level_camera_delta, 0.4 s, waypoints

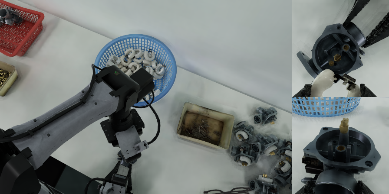R -75 733 72, 24 21 95, 97 -1 -25, 37. L -65 656 136, 4 95 -32, -89 -12 -44, 40. Camera 770, -1 92 39, 100 1 0

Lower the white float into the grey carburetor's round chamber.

R499500500501499499497 L508494491495504498496
